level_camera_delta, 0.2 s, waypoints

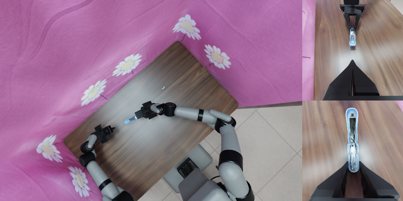R -51 1191 1, -55 79 -28, -43 2 90, 29. L -222 1112 -86, 64 70 32, 45 -1 -89, 0. Camera 1205, 0 100 7, 100 0 0

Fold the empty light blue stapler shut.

R492498498502496502488 L509508508501498500500
